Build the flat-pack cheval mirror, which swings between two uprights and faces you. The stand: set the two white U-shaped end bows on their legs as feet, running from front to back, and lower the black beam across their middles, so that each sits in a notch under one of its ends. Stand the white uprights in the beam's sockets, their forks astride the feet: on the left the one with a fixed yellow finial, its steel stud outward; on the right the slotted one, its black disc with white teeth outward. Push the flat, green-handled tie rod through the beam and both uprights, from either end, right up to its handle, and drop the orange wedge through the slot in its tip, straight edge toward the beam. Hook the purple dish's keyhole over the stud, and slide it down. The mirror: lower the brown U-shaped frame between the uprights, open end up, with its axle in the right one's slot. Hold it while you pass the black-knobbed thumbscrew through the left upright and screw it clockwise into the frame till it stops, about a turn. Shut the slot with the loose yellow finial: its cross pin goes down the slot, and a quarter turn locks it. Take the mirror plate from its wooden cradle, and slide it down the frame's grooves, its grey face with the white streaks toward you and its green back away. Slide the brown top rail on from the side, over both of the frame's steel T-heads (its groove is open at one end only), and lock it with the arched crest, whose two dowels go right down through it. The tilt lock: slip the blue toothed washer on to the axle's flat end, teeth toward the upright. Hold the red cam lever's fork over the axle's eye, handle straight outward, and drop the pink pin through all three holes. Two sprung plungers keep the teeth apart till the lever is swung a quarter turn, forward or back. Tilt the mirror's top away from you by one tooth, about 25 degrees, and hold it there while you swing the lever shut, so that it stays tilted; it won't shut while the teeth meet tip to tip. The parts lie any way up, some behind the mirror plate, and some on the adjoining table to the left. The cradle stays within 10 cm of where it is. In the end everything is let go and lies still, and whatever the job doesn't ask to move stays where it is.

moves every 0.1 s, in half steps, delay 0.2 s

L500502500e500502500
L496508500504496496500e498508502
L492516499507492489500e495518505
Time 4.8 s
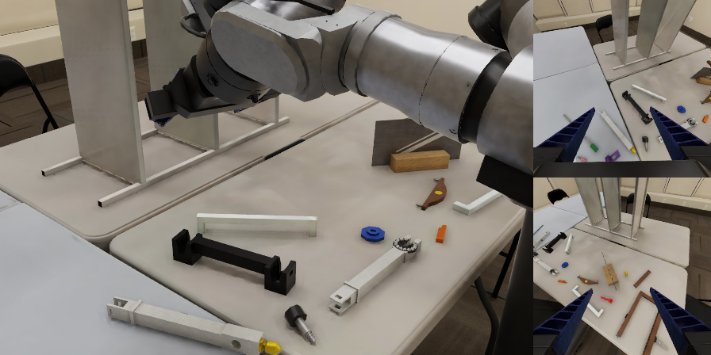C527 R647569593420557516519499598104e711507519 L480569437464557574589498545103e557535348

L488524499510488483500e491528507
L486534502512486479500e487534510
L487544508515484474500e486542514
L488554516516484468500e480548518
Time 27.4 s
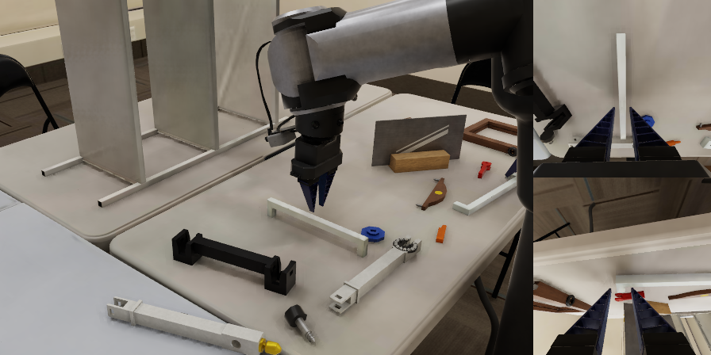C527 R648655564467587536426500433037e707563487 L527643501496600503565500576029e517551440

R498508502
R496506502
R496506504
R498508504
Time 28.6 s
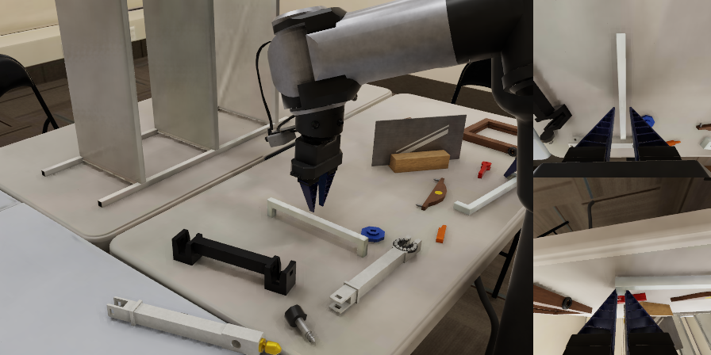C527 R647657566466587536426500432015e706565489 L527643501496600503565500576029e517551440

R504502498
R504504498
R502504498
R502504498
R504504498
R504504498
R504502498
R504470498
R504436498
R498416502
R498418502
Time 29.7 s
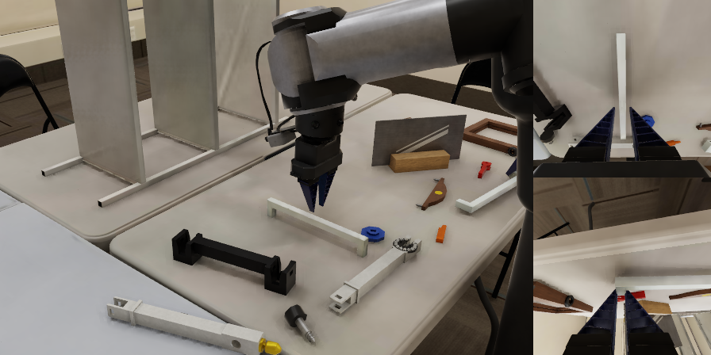C527 R647653565466587536426499433015e707563488 L527643501496600503565500576029e517551440

R498418502
R498418502
R498452500
R498484500
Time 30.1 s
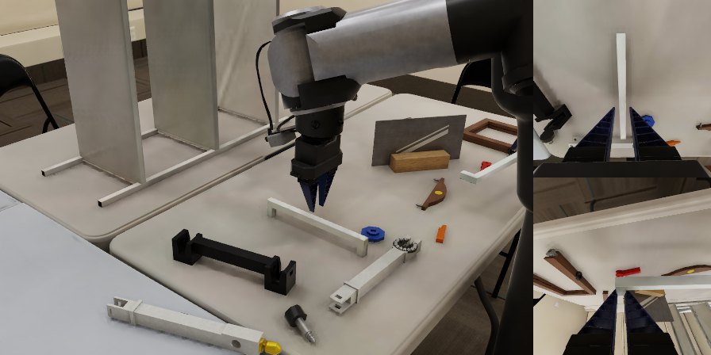C527 R647636565466587536426499433015e711555487 L527643501496600503565500576029e517551440

hold
hold
hold
hold
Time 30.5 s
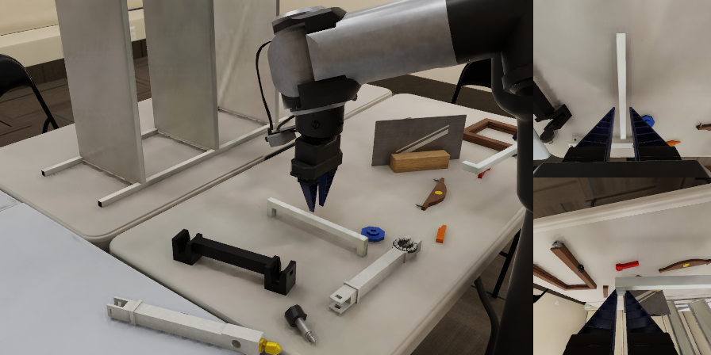C527 R647632565466587536426499432015e712553487 L527643501496600503565500576029e517551440

R494504497498502502490e498504502
R474514487489504509490e497512510
R448526472480506518490e494524521
R425536459471508526490e490532531
R402542441459508531490e485540542
R385542429450508534490e478548553
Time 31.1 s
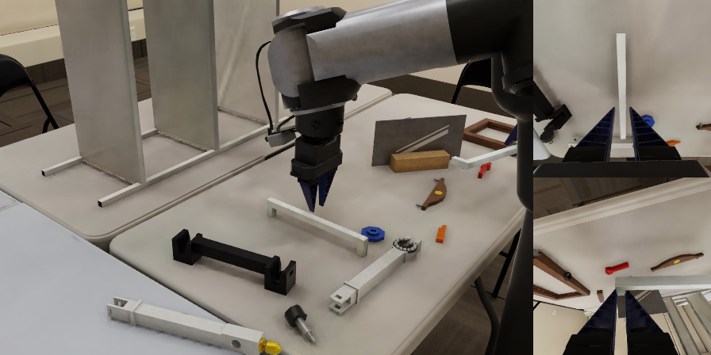C527 R639636561459587528424485436015e711556490 L527643501496600503565500576029e517551440

R375540414441510533490e473550560
R372532402435510530490e466550566
R375522394430506524490e458548571
R384514391427504517490e453544576
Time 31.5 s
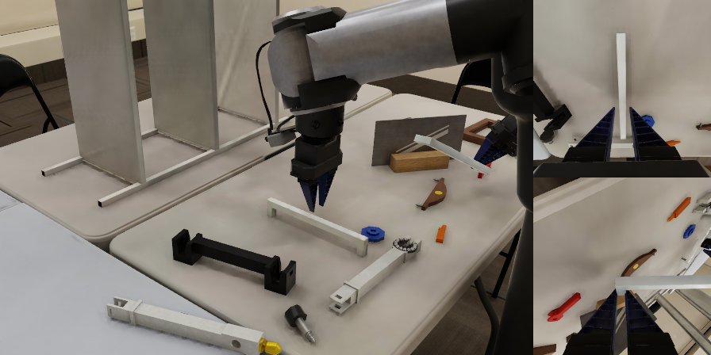C527 R618643547441581503428449453015e708564499 L527643501496600503565500576029e517551440

R401508391425504509490e447538581
R417504397425502499490e441530581
R435506409428502490490e437522580
R451506423433502482490e435514578
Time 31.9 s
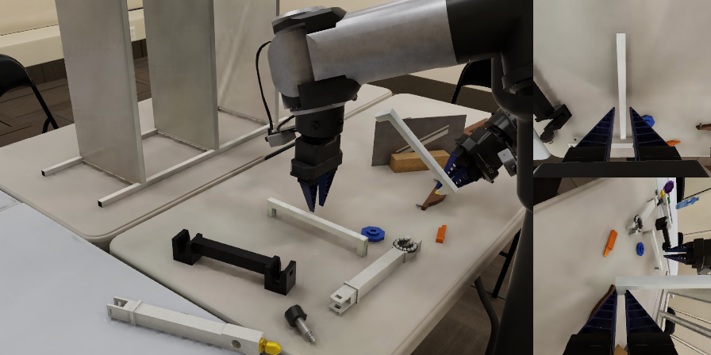C527 R591645521430560462435424499015e696573517 L527643501496600503565500576029e517551440

R467510445440504473490e434504576
R476512467446504470490e434496572
R484516488454506465490e435490566
R493520507463510462490e441484561
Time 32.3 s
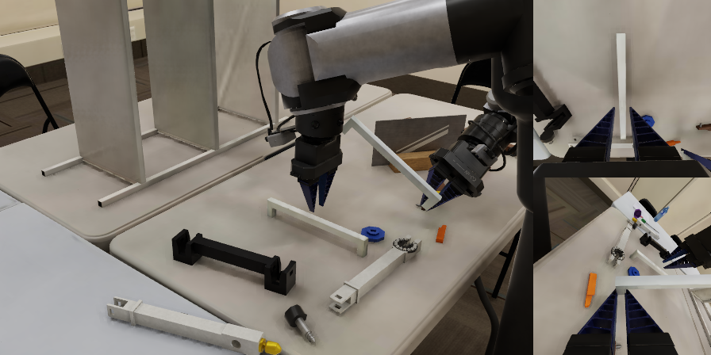C527 R582645507435546440427440533015e685576531 L527643501496600503565500576029e517551440

R495520523470512463490e446478555
R494520537476514467490e449478546
R495518545482514470490e456476539
R497516547487512473490e464478532
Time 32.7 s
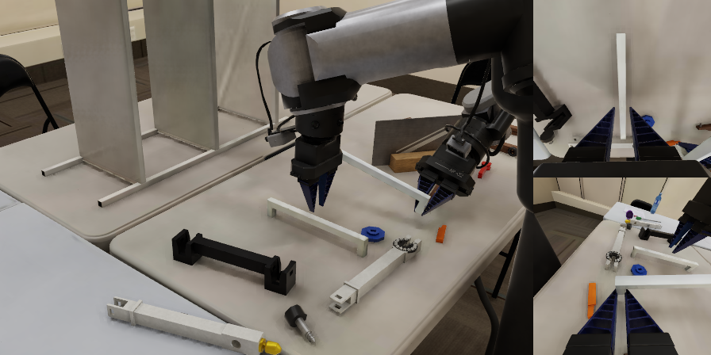C527 R579648507441541431420478555015e671573545 L527643501496600503565500576029e517551440

R497512545491512479490e471480526
R498508536496510484490e480484518
R499508524499506492490e489492509
R497504510e494498503
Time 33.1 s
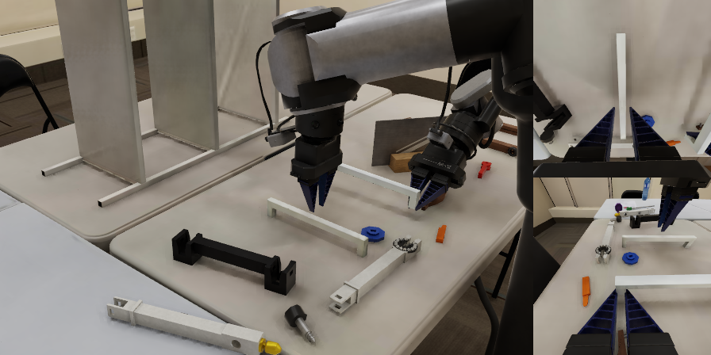C527 R578650516442545432423498564015e665568551 L527643501496600503565500576029e517551440

R500502504
hold
hold
hold
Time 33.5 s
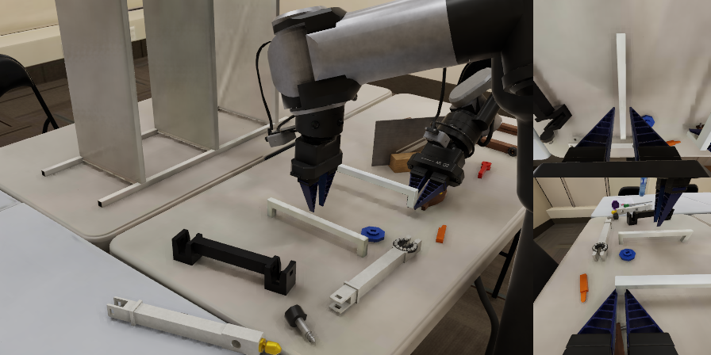C527 R578651518442546433424500565015e664567552 L527643501496600503565500576029e517551440

R498504502
R498506502
R500508502502498498490
R500508500
R500508500
R502510500
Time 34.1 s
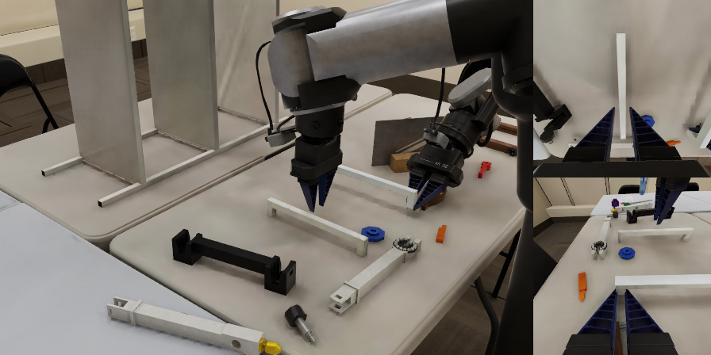C527 R578652518442547433424500565015e663568552 L527643501496600503565500576029e517551440

R502510502
R502508502
R502508502
R500508500502500500490
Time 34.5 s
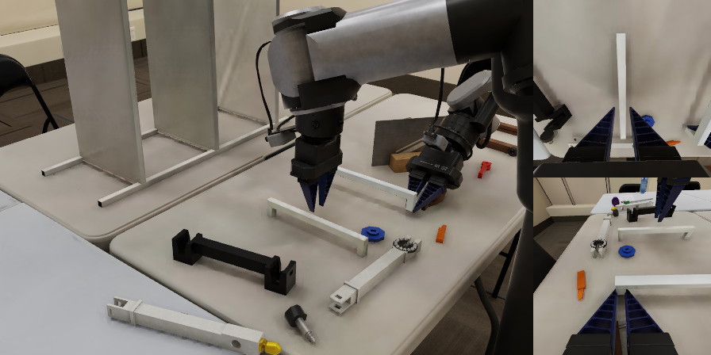C527 R578654518443547433424500565015e662569552 L527643501496600503565500576029e517551440

R500508500
R502508500
R502510500
R502510500
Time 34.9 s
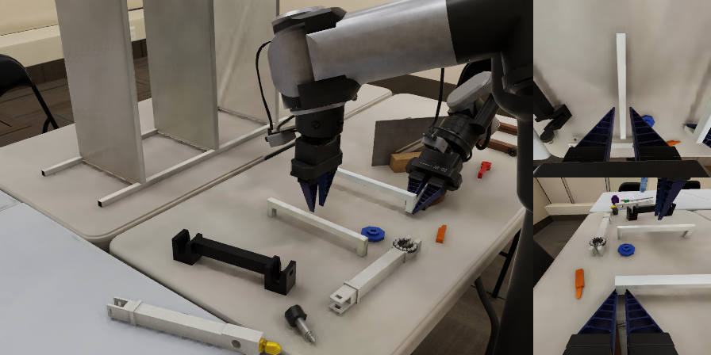C527 R578655519443547433424499565015e662569551 L527643501496600503565500576029e517551440

R502508498
R502506500
R502508500
R500510500
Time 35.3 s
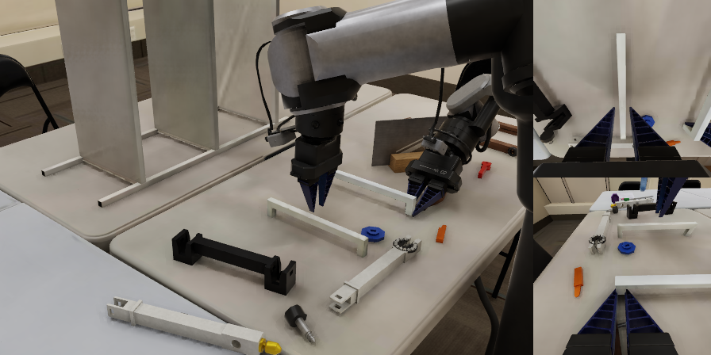C527 R578656519443548433424499565015e661570551 L527643501496600503565500576029e517551440

R500508500
R502506500
R500500500
hold
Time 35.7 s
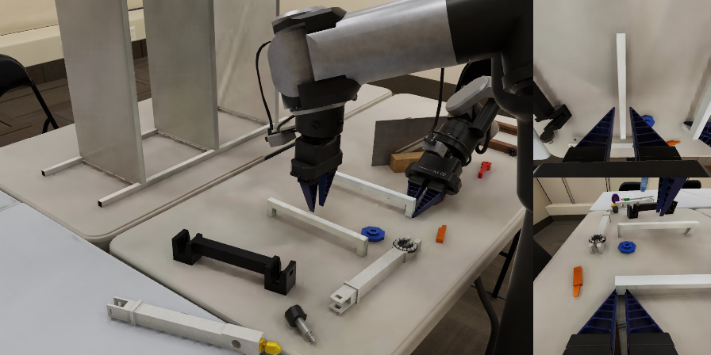C527 R578657519443547433424499565015e660571550 L527643501496600503565500576029e517551440

hold
hold
hold
R500500500500500500516
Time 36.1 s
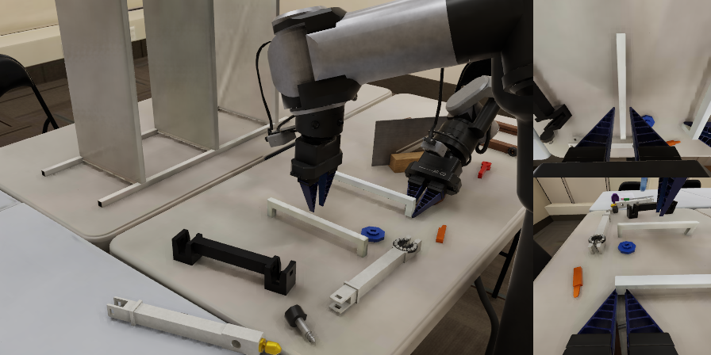C527 R578657518443547433424499565015e661571550 L527643501496600503565500576029e517551440

R500500500500500500516
R500500500500500500512
hold
hold
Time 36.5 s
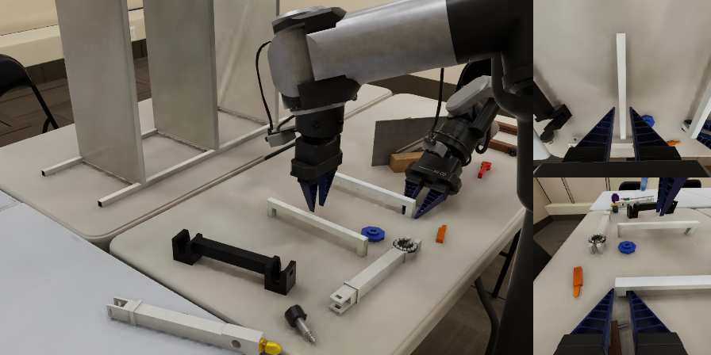C527 R578657518443547433424499565028e661571550 L527643501496600503565500576029e517551440

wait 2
R505498505
R509494511
R512492513
R509492509
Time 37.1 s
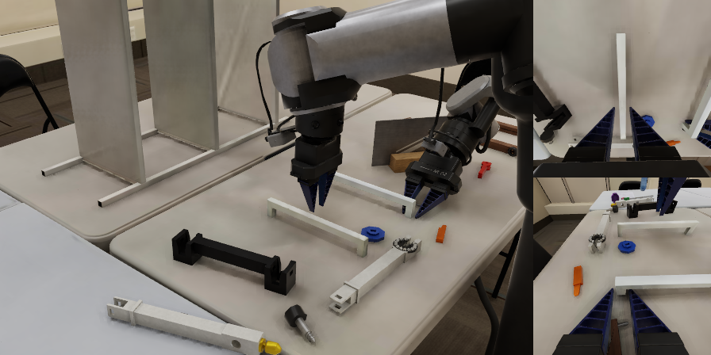C527 R578657519443548433424499565029e661570550 L527643501496600503565500576029e517551440

R509492507
R507492505
R506494503
R504494504
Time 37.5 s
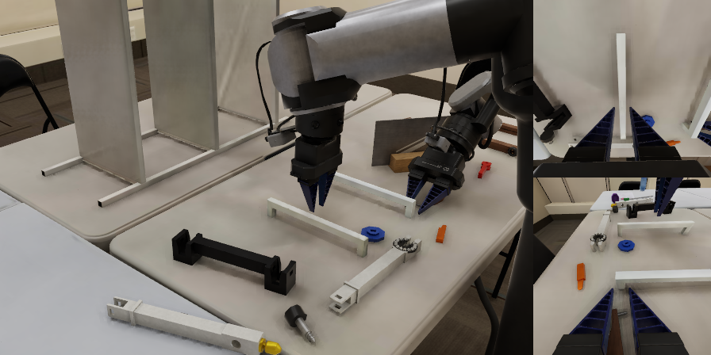C527 R580655522443548433424499565029e662569551 L527643501496600503565500576029e517551440

R507494505
R505494505
R504496504
R504496502
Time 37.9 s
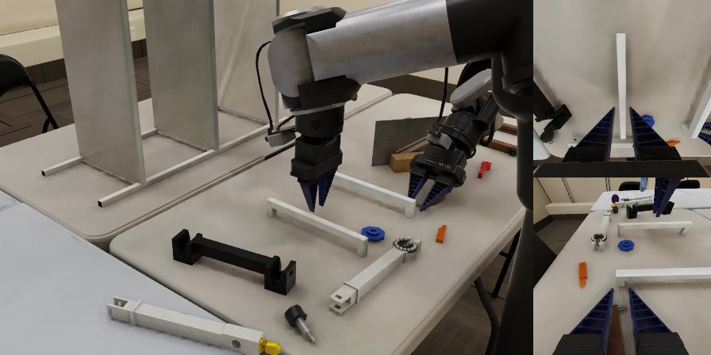C527 R581654523443548433424499565029e663568552 L527643501496600503565500576029e517551440

R506496503
R506494503
R504494504
R504496504
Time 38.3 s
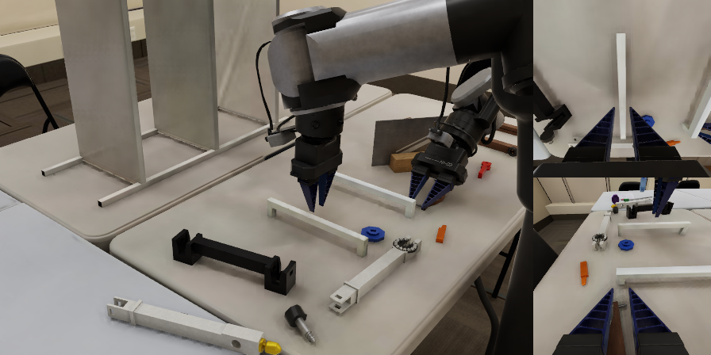C527 R582654524443548433424499565029e664567552 L527643501496600503565500576029e517551440

R504496504
R505496505
R505496505
R504498504
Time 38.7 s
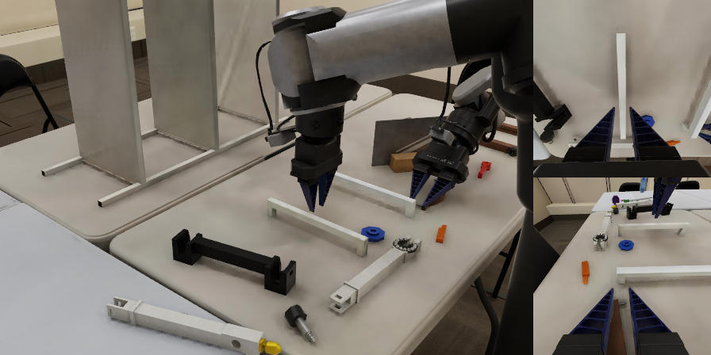C527 R583653525443548433424499565029e664567552 L527643501496600503565500576029e517551440

R504498502
hold
hold
hold
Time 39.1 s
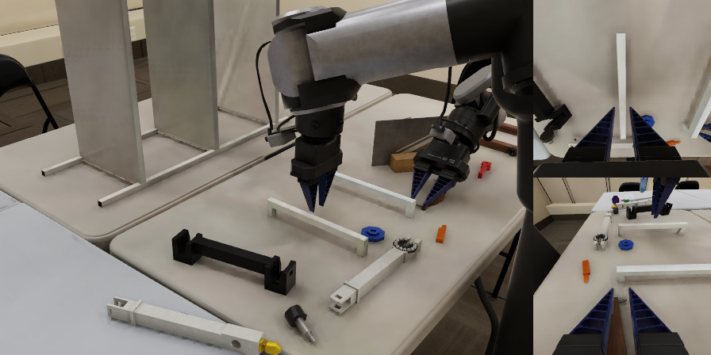C527 R583653525443548433424499565029e665566552 L527643501496600503565500576029e517551440

hold
L477502493502498504500e493492491
L416506472508490513500e475470463
L349508435513480523500e460446430
L317500401513476527500e459430404
L329490379513476525500e468426397
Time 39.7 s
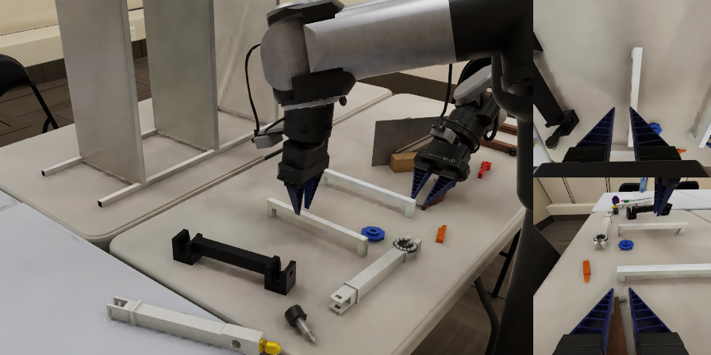C527 R584652525443547433424499565029e665566552 L515643497490599507560500580029e514547434

L370486384512478517500e483434409
L426490418507486509500e493458440
L476496469e499484476
hold
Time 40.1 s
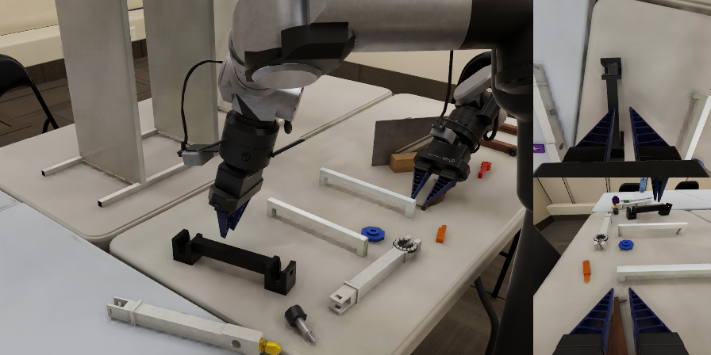C527 R584652525443547433424499565029e665566552 L483641475473595513546500589029e508534416

hold
hold
hold
L496518504500502500511
L493530507500502500511
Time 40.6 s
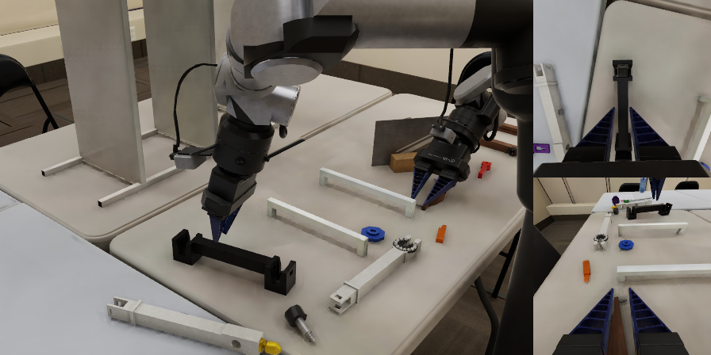C527 R584652525443547433424499565029e665566552 L481641473472595514545500589029e508532414

L490532499500498498506
L490528497
L494524497
L496520496
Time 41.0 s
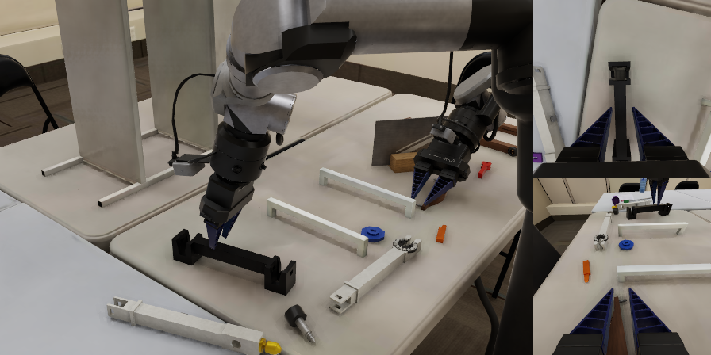C527 R584652525443547433424499565029e665566552 L480646475473595515545499589039e508535416

L496514496
L498512496
L498512496
L498512496
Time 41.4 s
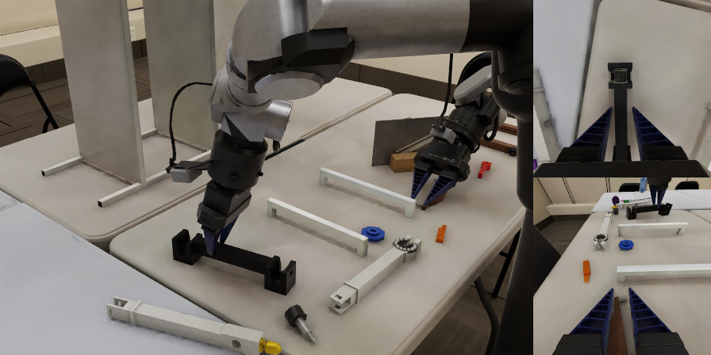C527 R584652525443547433424499565029e665566552 L479648475473595515545499589039e508538417

L498512496e502516496
L498514496e502518496
L498512496
L500506496500500500461
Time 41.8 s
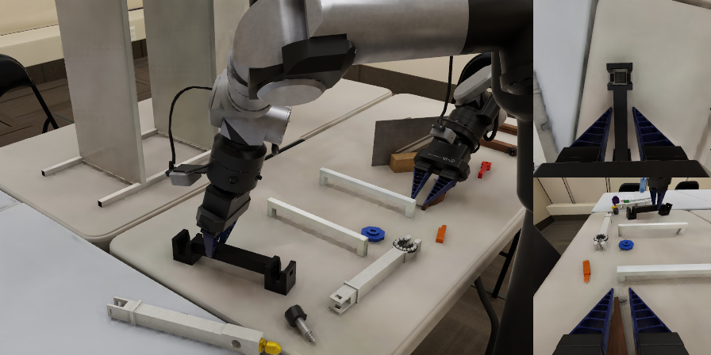C527 R584652525443547433424499565029e665566552 L478650475473595515545499589040e508539418

L500502498500500500461
L500502498500500500476
L500502496500500500479
L500502496500500500479
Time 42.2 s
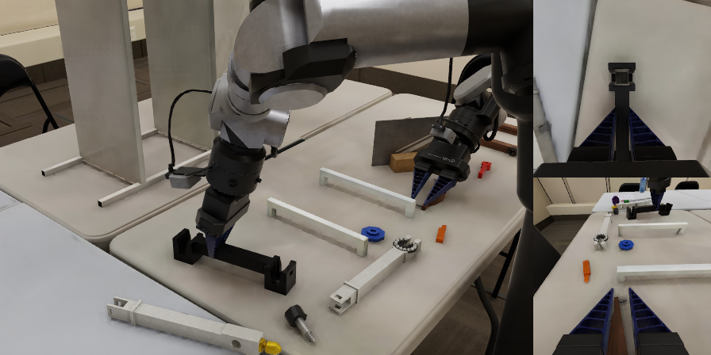C527 R584652525443547433424499565029e665566552 L478651475473595515545499589022e509541418

L500502498498500500479
hold
hold
hold
hold
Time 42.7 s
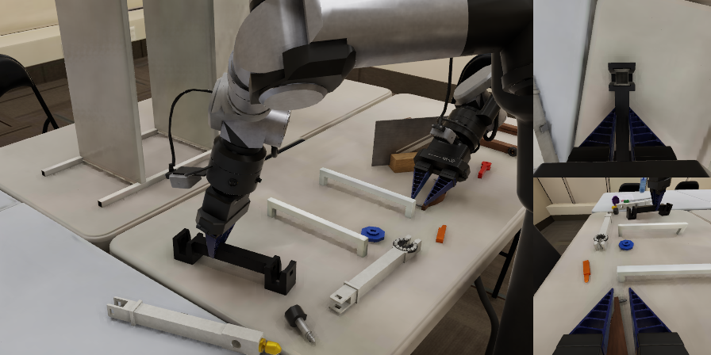C527 R584652525443547433424499565029e665566552 L478651475473595514545499589022e509540418

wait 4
L500468496
L500434496
L496414504
L499414510
L499418506
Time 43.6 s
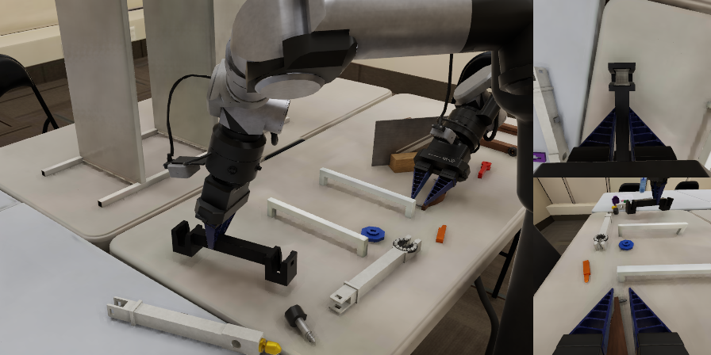C527 R584652525443547433424499565029e665566552 L478643473473595513545501589022e508535415

L497416506
L499448506
L499482506
hold
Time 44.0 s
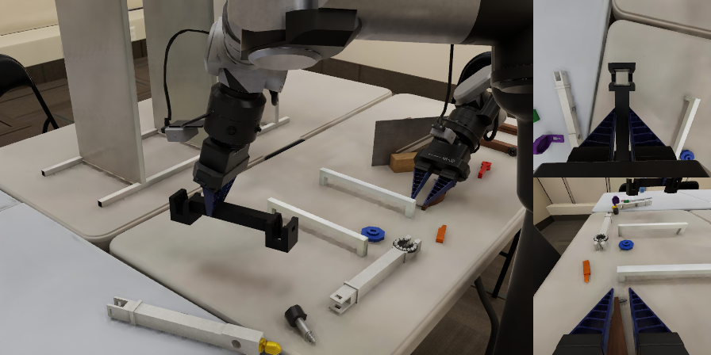C527 R584652525443547433424499565029e665566552 L478628474473595513545500589022e508527411

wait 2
L506502503502500498490e500502496
L528512517507504491490e500512496
L561522537512510484490e499524494
L591530554517516476490e501538494
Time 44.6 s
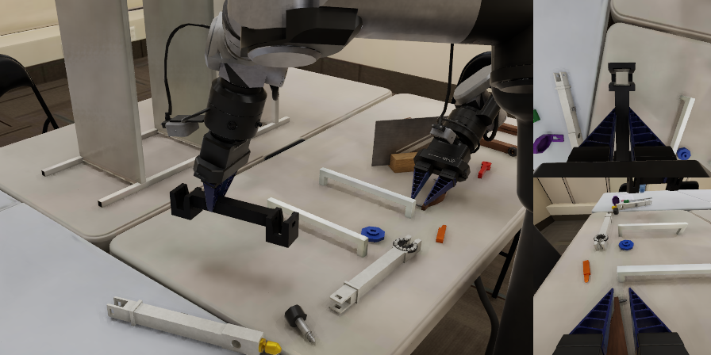C527 R584652525443547433424499565029e665566552 L480627475474595515546498589022e508527411

L617530569525518469490e503550492
L630522575530516466490e506560485
L639506582538516461490e510568479
L637486585544512461490e517572472
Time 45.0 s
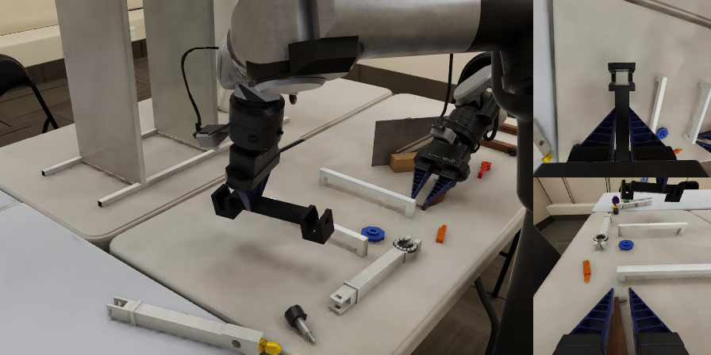C527 R584652525443547433424499565029e665566552 L499633487494595531553477581022e508535409

L618464583548504464490e522574465
L596444581550498466490e530576460
L565426571553490468490e537574453
L527416557553482474490e544570446
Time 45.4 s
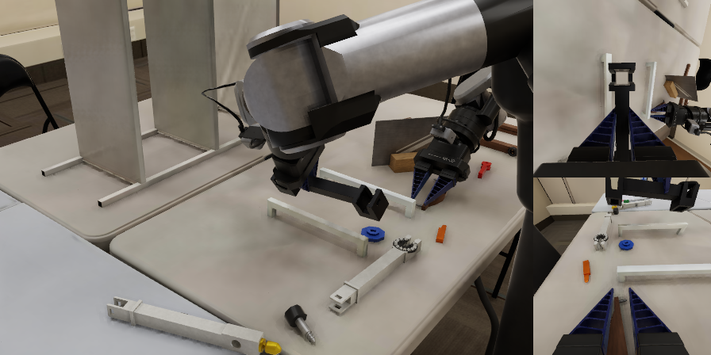C527 R584652525443547433424499565029e665566552 L526629505521578559548439563022e512550402

L489412540550474480490e552562442
L458414519547468484490e555554441
L434422500541464491490e557544441
L417434480536462496490e558536445
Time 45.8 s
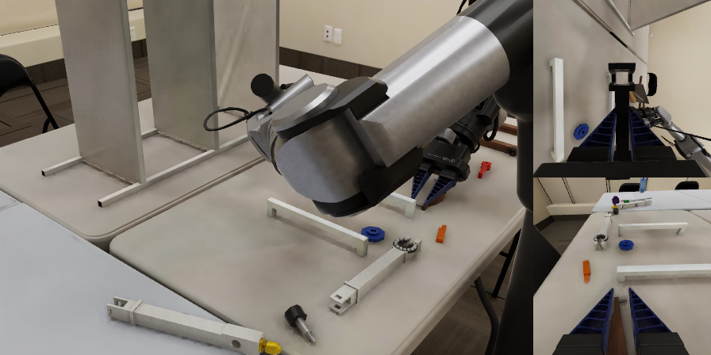C527 R584652525443547433424499565029e665566552 L529612515521546586528413540022e521564392

L411442466528464499490e556528449
L414456458520466500490e549520456
L426464456516470502490e542512463
L445476462512478501490e531508472
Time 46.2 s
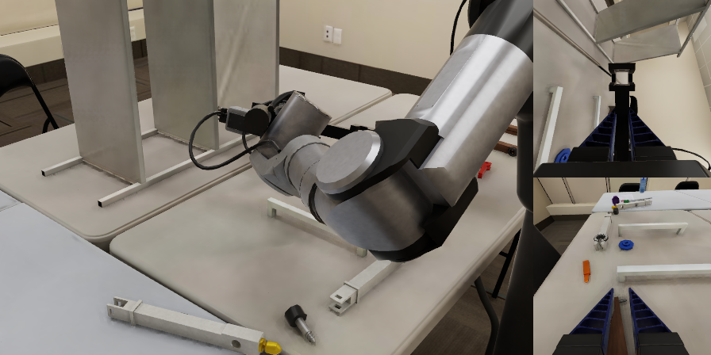C527 R584652525443547433424499565029e665566552 L514600512501526596519405526022e532570382

L469486477506488501490e518504486
L487492493504494500490e507502495
L498492500
L500496500
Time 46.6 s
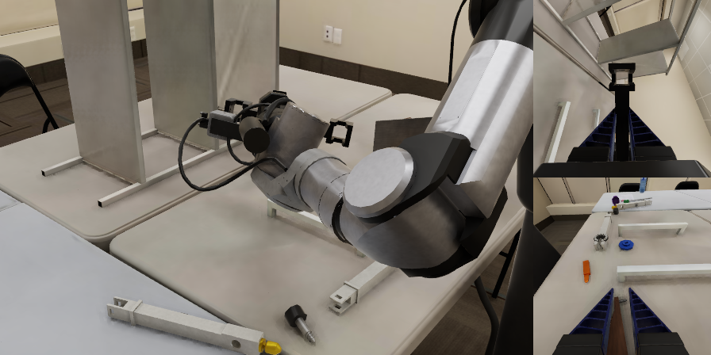C527 R584652525443547433424499565029e665566552 L502595504485518597517404521022e538572376

hold
L500496502
L500496502
L500496502
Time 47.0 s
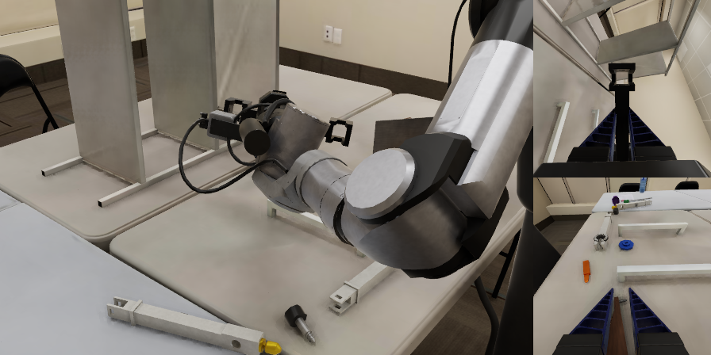C527 R584652525443547433424499565029e665566552 L502595504484518597516403520022e538572376

L500496502
L500494502
L500494500
L500496500
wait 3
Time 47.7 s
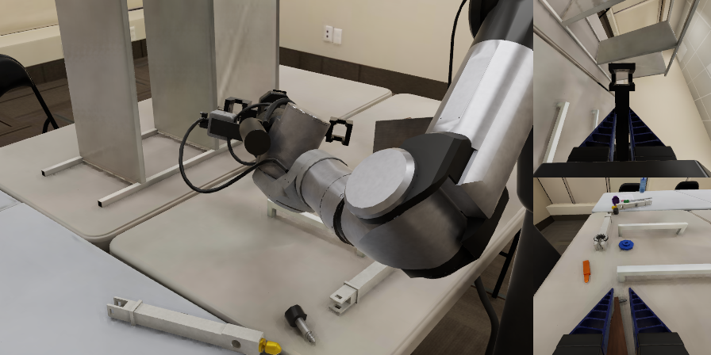C527 R584652525443547433424499565029e665566553 L502595504484517597516403520022e538572376

R500464500
R500428500
R498412498
R495410495
R496410496
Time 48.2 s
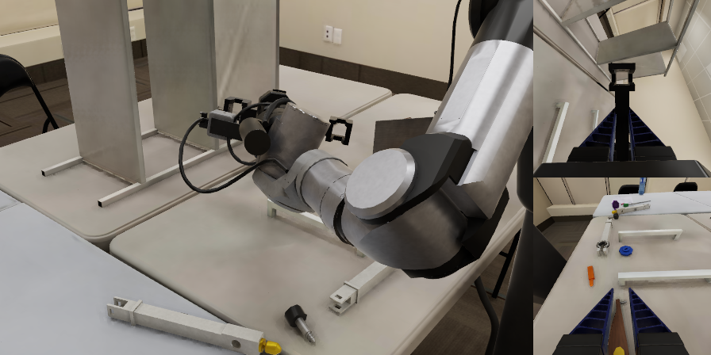C527 R584645526443548433424500565029e668561555 L502595504484517597516403520022e538572376

R496410498
R496448498
R496484498
hold
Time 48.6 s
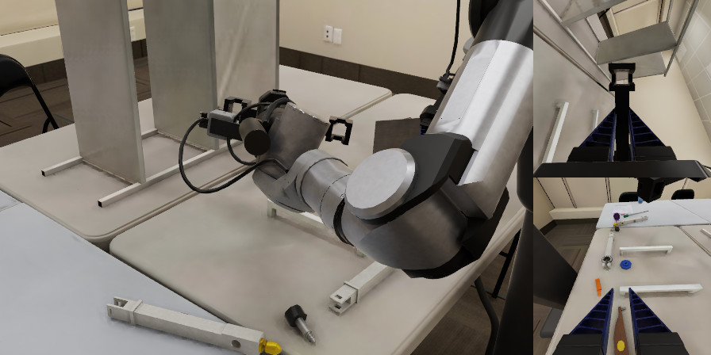C527 R584626526443548433424500565029e674547559 L502595504484517597516403520022e539572376

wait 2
R494500499496502500500e498504500
R481498496490506497500e492514499
R465496494481514494500e484526498
R447490492471520491500e477538495
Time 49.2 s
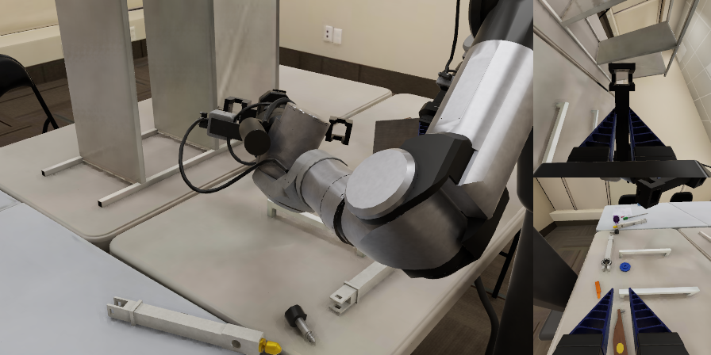C527 R583625525442546433425502566029e673547559 L502595504484517597516403520022e539572376

R430486490460524489500e467548494
R418480488452526487500e457554491
R412476484446526484500e452558486
R407470481440524483500e445560480
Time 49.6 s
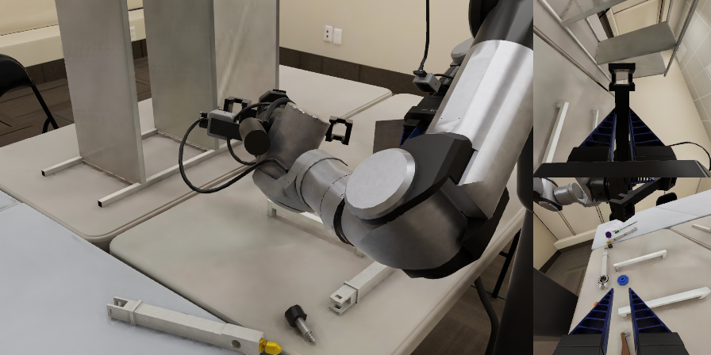C527 R573623523436536432435521573029e669554558 L502595504484517597516403520022e539572376

R403464479435524481500e441558477
R403462477431522480500e436556471
R406458475429516480500e434552466
R412458474429512480500e433548462
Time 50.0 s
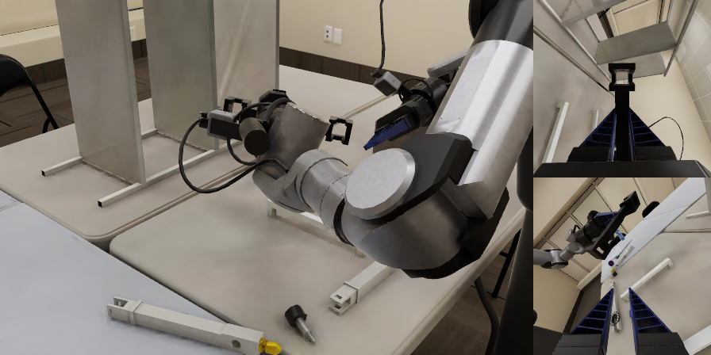C527 R551615517425511434456566561029e656567553 L502595504484517597516403520022e539572376

R417458476431510482500e437540461
R427462474436506483500e439534461
R437464477442502483500e445528460
R447468480448500486500e453522463
